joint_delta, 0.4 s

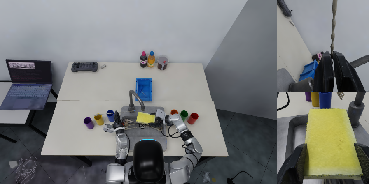R joints -47 -46 32 11 38 17 56, 332 -33 120, 18 91 -39, 98 -19 -1, 58. L joints -7 1 -8 -29 -55 -11 28, 339 172 194, 96 25 14, -2 -44 90, 4. Camera -86 32 1086, 54 1 -84, 0 -100 -1

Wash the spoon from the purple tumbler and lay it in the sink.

R482514508486499526485477 L574502467495293523372496
